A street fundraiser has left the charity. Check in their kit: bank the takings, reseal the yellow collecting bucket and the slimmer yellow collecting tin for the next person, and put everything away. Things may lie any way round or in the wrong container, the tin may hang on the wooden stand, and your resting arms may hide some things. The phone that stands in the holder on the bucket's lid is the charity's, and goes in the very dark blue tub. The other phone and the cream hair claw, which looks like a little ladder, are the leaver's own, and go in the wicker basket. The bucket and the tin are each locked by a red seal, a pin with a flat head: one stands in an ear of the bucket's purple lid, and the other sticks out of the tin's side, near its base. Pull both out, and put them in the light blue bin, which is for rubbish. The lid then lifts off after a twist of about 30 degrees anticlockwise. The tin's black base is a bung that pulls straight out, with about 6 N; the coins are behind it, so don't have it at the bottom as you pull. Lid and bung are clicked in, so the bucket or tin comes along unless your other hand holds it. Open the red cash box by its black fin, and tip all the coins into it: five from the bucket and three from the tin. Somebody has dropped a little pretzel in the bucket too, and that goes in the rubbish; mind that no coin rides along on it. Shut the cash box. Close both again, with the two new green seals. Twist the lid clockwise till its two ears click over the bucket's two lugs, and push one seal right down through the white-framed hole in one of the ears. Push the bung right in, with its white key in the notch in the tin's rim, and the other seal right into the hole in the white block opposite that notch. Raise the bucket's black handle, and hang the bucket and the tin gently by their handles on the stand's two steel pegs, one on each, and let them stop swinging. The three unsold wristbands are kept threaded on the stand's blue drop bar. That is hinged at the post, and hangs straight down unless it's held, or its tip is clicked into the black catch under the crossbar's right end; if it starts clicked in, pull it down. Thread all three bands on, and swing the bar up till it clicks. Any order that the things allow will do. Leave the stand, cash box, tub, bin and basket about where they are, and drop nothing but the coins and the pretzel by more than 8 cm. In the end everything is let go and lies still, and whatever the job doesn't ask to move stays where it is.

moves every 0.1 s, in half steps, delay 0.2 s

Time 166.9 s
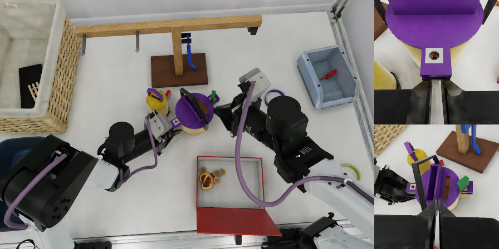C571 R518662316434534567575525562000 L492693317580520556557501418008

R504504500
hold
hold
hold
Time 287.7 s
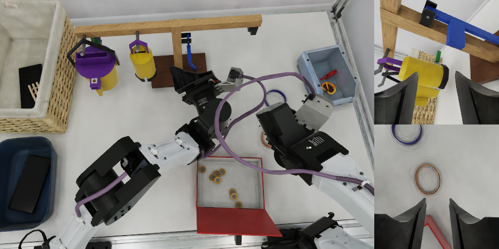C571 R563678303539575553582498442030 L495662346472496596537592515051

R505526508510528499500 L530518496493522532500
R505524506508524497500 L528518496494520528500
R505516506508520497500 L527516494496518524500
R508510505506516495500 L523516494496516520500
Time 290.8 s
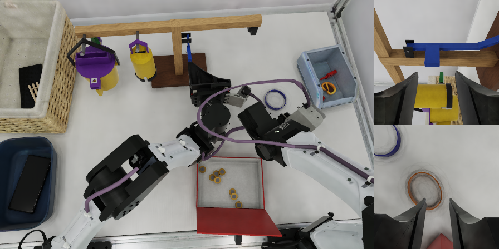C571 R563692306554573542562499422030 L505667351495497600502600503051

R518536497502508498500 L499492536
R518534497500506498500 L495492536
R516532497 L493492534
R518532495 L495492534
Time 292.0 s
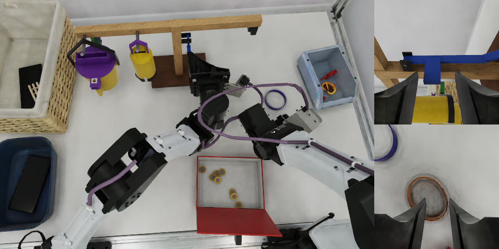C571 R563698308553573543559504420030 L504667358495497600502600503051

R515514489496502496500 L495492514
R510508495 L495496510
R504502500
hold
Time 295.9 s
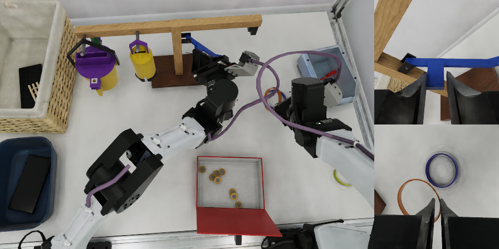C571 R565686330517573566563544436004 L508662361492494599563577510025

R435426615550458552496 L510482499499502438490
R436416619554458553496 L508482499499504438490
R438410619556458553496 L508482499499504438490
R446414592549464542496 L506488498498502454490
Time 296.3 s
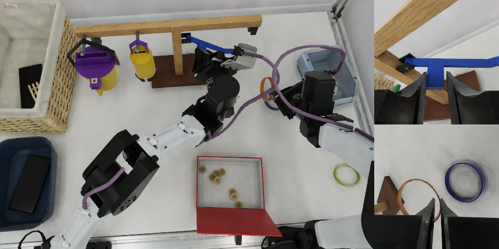C571 R561688341492567574557563448004 L510659361490494599583554511025

R449414582545466540496 L504494498496502470490
R452412572543470538496 L502498498497502482490
R456414575543470536496 L502500498497504488490
R463424559536476529496 L502500498497504492490
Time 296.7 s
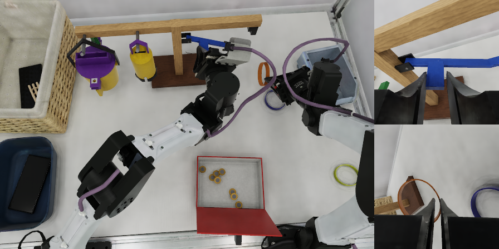C571 R558686352474555580550578463004 L510657361489495599592538512025

R468428550534478527496 L502502498497504492490
R468426544532478525496 L500502498497502492490
R470428546532478523496 L500502498497502492490
R473434542530480521496 L500502498497504492490
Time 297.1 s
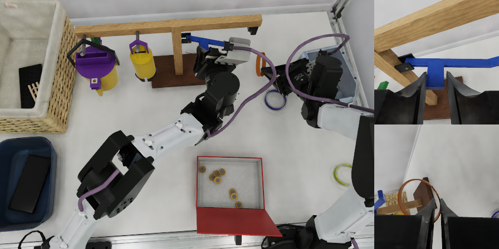C571 R556683358465545582543585471004 L510657361489495599592537512025

R473436538528480520496 L502502498497504492490
R473436534528480520496 L500502498497504492490
R475436534528480520496 L500502496497504492490
R478438528527482516496 L500502498497504492490
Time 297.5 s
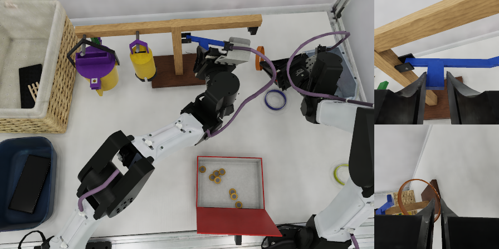C571 R555682362460539583539589477004 L510657361489495599592537512025

R478440522525484514496 L502502498496504494490
R481442516523484510496 L500502498495504494490
R481442516521484510496 L500502498496502494490
R483446515521486508496 L502502496496504494490
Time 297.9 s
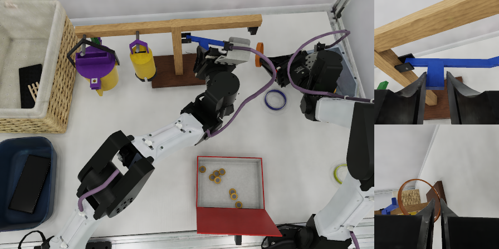C571 R554681364457535583535591480004 L510657361489495599592536512025

R483448515519486508496 L500502496496504494490
R485456511518488505496 L500502498496504494490
R488470505514490505496 L500502498496504494490
R492484501508494503496 L500502498495504494490
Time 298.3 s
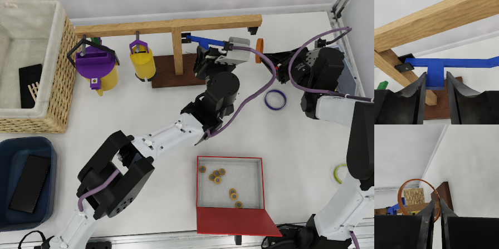C571 R553677366454530583533593485004 L510657361489495599592536512025

R496496498 L500502498496504494490
L500502498496504494490
L500502496496504494490
L502502496496504494490
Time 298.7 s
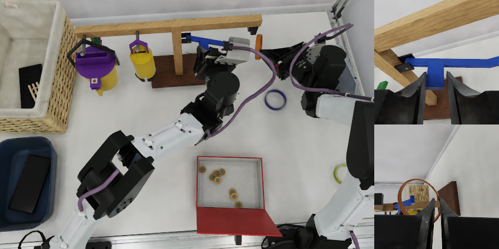C571 R552674366450524583532594492004 L510657361489495599593536512025

L500502498496504494490
L500502498496504494490
L500502498496504494490
L500502498496504494490
L500502496495504494490
L500502498496504494490
L500502496496504494490
L500502498496504496490
L500502498496504494490
R472504498 L500502498496504494490
R444504496 L500502498494504496490
R420504494 L500502500496504496490
R398502490 L500502500496504494490
R401496488 L500502500496504496490
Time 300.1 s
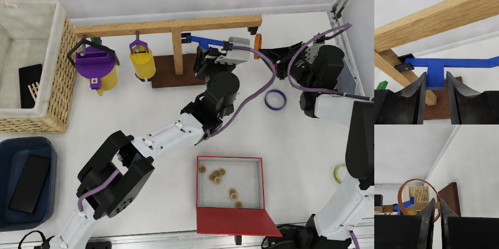C571 R550674367451525583532594491004 L510657361489495599593536512025

R412490493 L500502500496504496490
R422482496504506500496 L500502500496504496490
R426474496504506500496 L500502500496504496490
R438480499506504500496 L500502500496504494490
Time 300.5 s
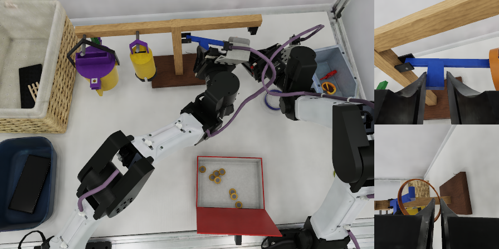C571 R534675365448527581533594490004 L510657361489495599593536512025

R452486502506504502496 L500502500496504496490
R470488504506502500516 L500502500496504494490
R474488502506500500516 L500502500496504496490
R478490500506498500514 L500502500496504496490
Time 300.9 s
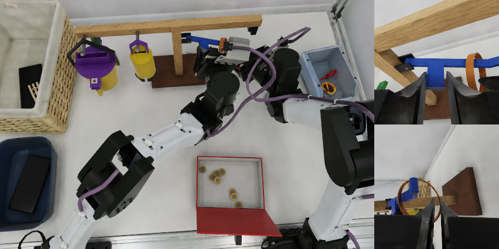C571 R527675364451527583532594489005 L510657361489495599593536512025

R484490503 L500502500496504496490
R488490503 L500502500496504496490
R488490503 L500502500496504496490
R488490503 L500502500496502498490
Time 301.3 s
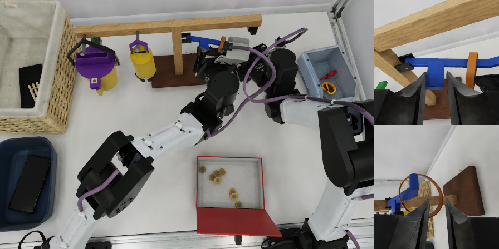C571 R525675364451527583533594489019 L510657361489495599593535512025

R501490482 L500502500496504498490
R517488463 L500502500496504498490
R539486439500500496500 L500502500496504498490
R552478422498500494500 L500502500496504498490
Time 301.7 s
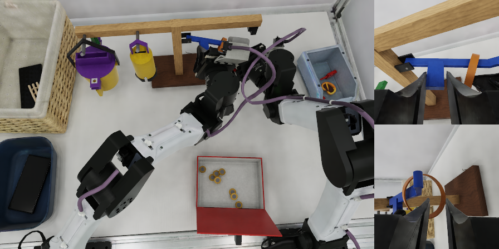C571 R524674363450525583532594491019 L510657361489495599593535512025

R556458432504500494500 L500502500496504498490
R562466451504502480500 L500502500496504498490
R561494461495500465500 L500504500496504498490
R565522463486500453500 L500502500496504498490
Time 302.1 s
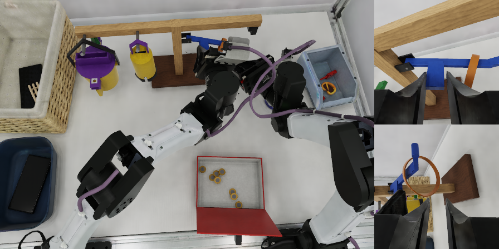C571 R530672354452527584533594489019 L510657361489495599593535512025

R569540461478500446500 L500502500496504498490
R575544460477502442500 L500502500496504498490
R577544462477502440500 L500502500496504498490
R579536464479504440510 L500502500496504498490
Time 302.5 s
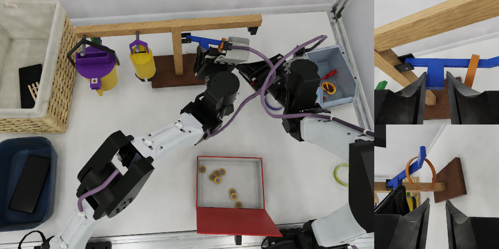C571 R537672351458536583549586487019 L510657361489495599593535512025

R581528468481504440510 L500502500496504498490
R583524471481504440508 L500502500496504498490
R585524469481504440500 L500502500496504498490
R587522469481504440500 L500502500496504498490
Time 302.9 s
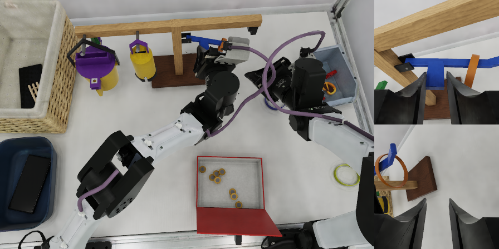C571 R545677347470552580568570480029 L510657361489495599593535512025

R587522465479504440500 L500502500496504498490
R589520465479504440500 L500502500496504498490
R589516465481506440500 L500502500496504498490
R571508472486504455500 L500502500496504498490
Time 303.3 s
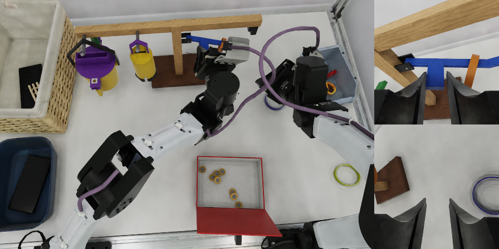C571 R554681344486564576583549474029 L510657361489495599593534512025

R567504471487504459500 L500502500496504498490
R562500475489504461500 L500502500496504498490
R560498477489504461500 L500502500496504498490
R550492482492504469500 L500502500496504498490
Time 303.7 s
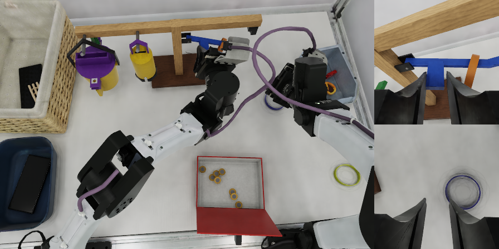C571 R561685341501570571591529470029 L510657361489495599593534512025

R548492482492504473500 L500502500496504498490
R543492483492502477500 L500502500496504498490
R541492483492502477500 L500502500496504498490
R539492483492502477500 L500502500496504498490
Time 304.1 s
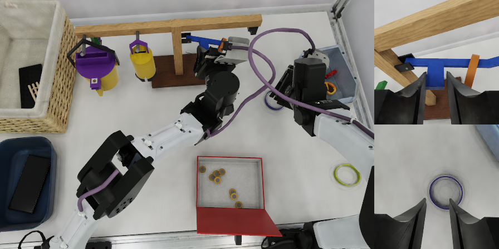C571 R567686340510572569593517468029 L510657361489495599593534512025

R539494483492502477500 L500502500496504498490
R542496481492504477500 L500502500496504498490
R535496483491504481500 L500502500496504498490
R529496484493502485500 L500502500496504498490
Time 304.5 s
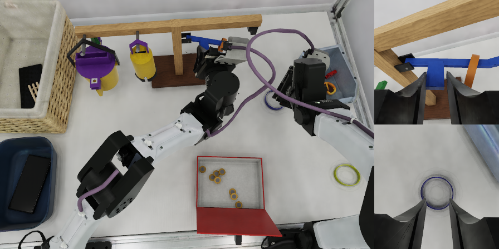C571 R569686339516572568594509468029 L510657361489495599593534512025

R523496484493502489500 L500502500496504498490
R521496486495502492500 L500502500496504498490
R519496485495502494500 L500502500496504498490
R519496485495502494500 L500502500496504498490
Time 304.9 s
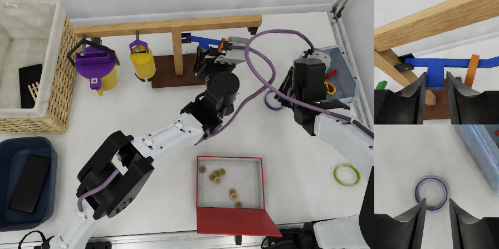C571 R571686339519571567594505468029 L510657361489495599593534512025

R515496487494502496500 L500502500496504498490
R511494491 L500502500496504498490
R508492495 L500502500496504498490
R504492500 L500502500496504498490
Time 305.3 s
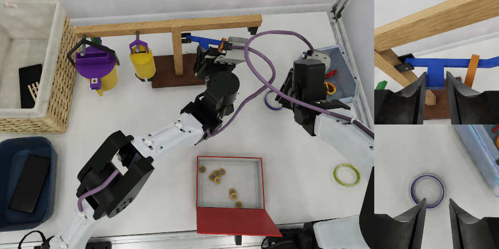C571 R572687338521573565595502468029 L510657361489495599593534512025

R500494502 L500502500496504498490
R498498504 L500502500496504498490
L500502500496504498490
L500502500496504498490
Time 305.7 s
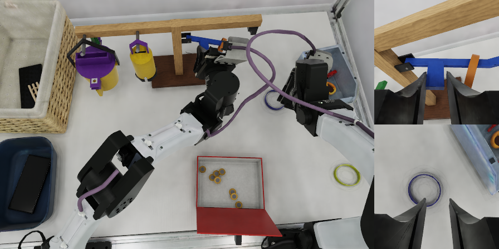C571 R573686337522573565594501467029 L510657361489495599593534512025

L500502500496504498490
R502518506500496500500 L500502500496504498490
R505536512 L500502500496504498490
R507552515500492500500 L500502500496504498490
R505566514498490502500 L500502500496504498490
R500566506496490502500 L500502500496504498490
R494562502496490504500 L500502500496504498490
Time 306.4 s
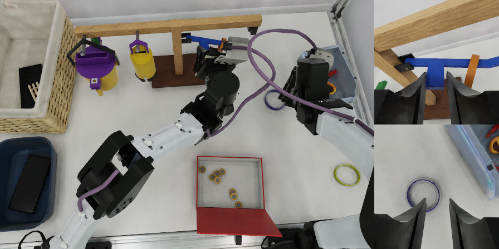C571 R575687339523571566594500467029 L510657361489495599593534512025

R490554499498492504500 L500502500496504498490
R490552497498492504500 L500502500496504498490
R493552493496494504500 L500502500496504498490
R493550493496494504500 L500502500496504498490
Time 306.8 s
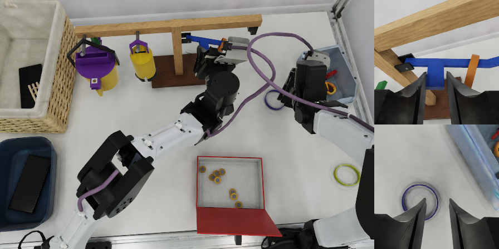C571 R576692341522571567595500469029 L510657361489495599593534512025

R493550493496494504500 L500502500496504498490
R493548489496494504500 L500502500496504498490
R493546487494496504500 L500502500496504498490
R493544487494496504500 L500502500496504498490
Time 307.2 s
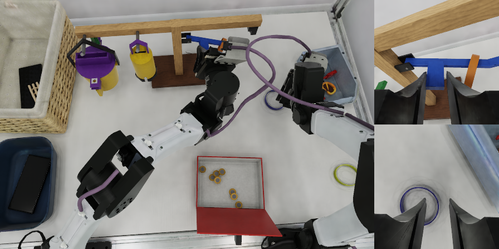C571 R576694342522571567595500469029 L510657361489495599593534512025

R493538487494496505500 L500502500496504498490
R493536487494496504500 L500502500496504498490
R493534485494496504500 L500502500496504498490
R493534485494496504500 L500502500496504498490
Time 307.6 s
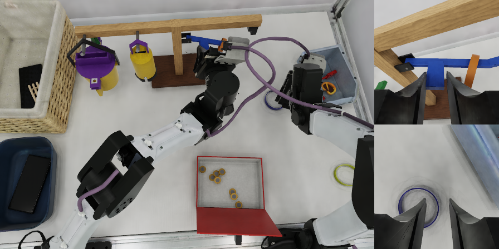C571 R576696342522571567595500469029 L510657361489495599593534512025

R493534485494496504500 L500502500496504498490
R493530485494496504500 L500502500496504498490
R495520490496496504500 L500502500496504498490
R496506498 L500502500496504498490
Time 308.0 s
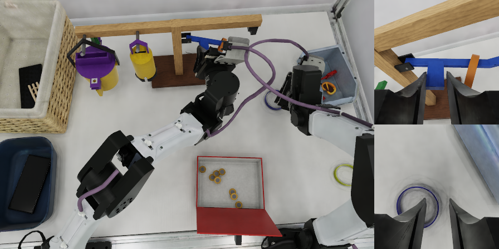C571 R575699341521572567595500470029 L510657361489495599593534512025

L500502500496504498490
L500502500496504498490
hold
L500502500496504498490
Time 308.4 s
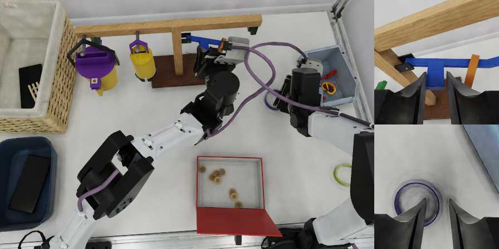C571 R575700341519573566596501471029 L510657361489495599593534512025

hold
R502500498500500500470 L500502500496504498490
R502500498500500500470 L500502500496504498490
R502500500500500500481 L500502500496504498490
R500500500500500500495 L500502500496504498490
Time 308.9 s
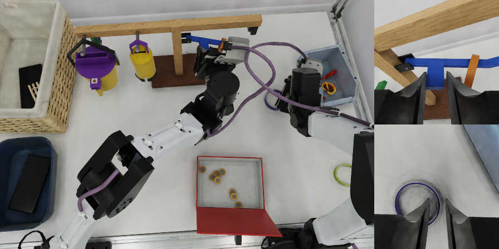C571 R575700341519573566596501472012 L510657361489495599593534512025

R500500500500500500495 L500502500496504498490
R500500500500500500495 L500502500496504498490
R498464500 L500502500496504498490
R498430502500502502496 L500502500496504498490
R487420513507502517496
R477414530514504531496
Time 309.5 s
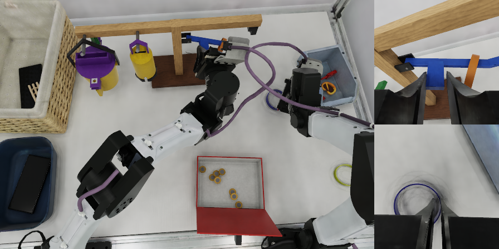C571 R575700340519573566596501472005 L510657361489495599593534512025

R469430542519504544496
R461454541518504552496 L500502500496504498490
R455462540518504556496
R450458548521504558496
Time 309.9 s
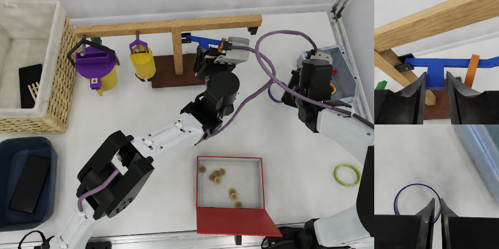C571 R574691343511572569595513471005 L510657361489495599593534512025

R449454556525504558496
R449454562525504560496
R449454564525504560496
R449452564527504560496
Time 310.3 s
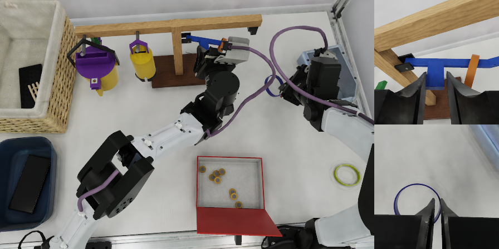C571 R569689347497568573588536470005 L510657361489495599593534512025

R449446564527504560496 L500502500496504498490
R451442564529504561496 L500502500496504498490
R453442564529504561496
R453442564529504561496
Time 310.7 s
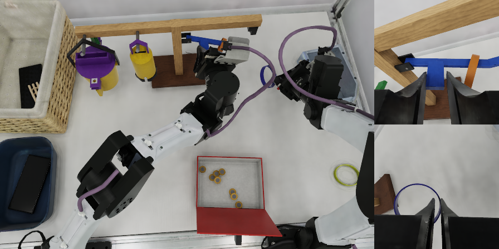C571 R564687352483560578575559471005 L510657361489495599593534512025

R464446551524502546496
R466444547523502544496
R470442546523502540496
R470444544523502538496
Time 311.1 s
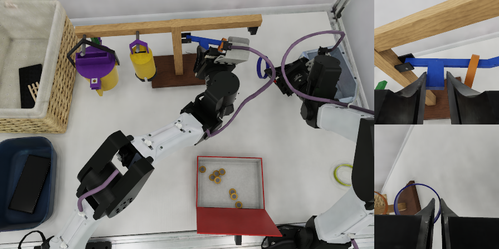C571 R559685358473549583559577474005 L510657361489495599593534512025

R477454536518500530496
R479454534518500528496
R481452535518500526496
R479454534518500526496
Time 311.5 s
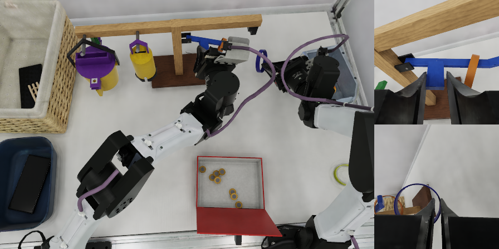C571 R557683361469540586547585477005 L510657361489495599593534512025

R479458532516500525496
R479456532516500525496
R479458530516498521496
R482460525515498517496
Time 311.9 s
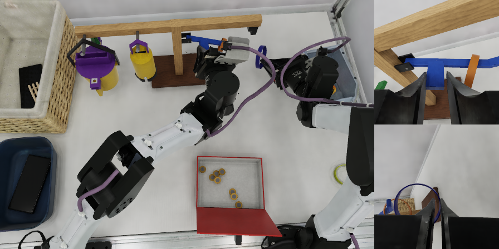C571 R556682364467534588538590480005 L510657361489495599593534512025

R484462519513498513496
R485464517511496509496
R485468515509496507496
R485472513507496507496
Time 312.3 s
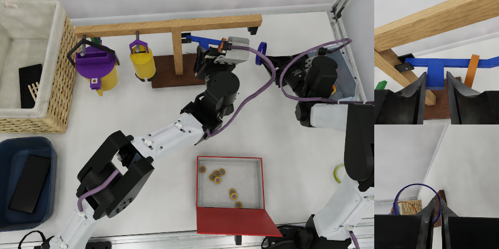C571 R555680365466529589533593482005 L510657361489495599593534512025

R487476511506496504496
R489486507
R492496501
R494502500
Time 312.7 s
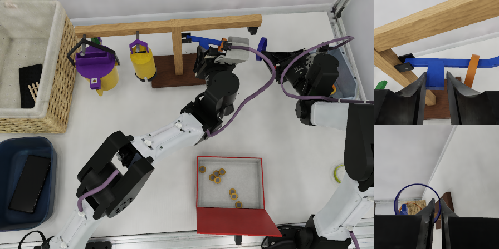C571 R555677367465526590531594485005 L510657361489495599593534512025

R496504498
R500504500
hold
hold
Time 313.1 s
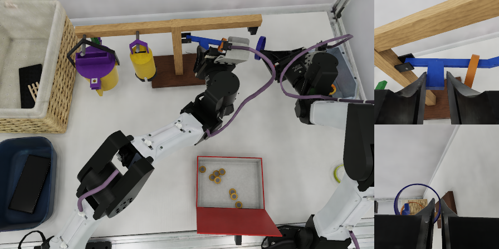C571 R553676367464525590530594486005 L510657361489495599593534512025

hold
R476500498
R452496496
R430496494
R424496494
R434496497500508500496
R444494501500512500496
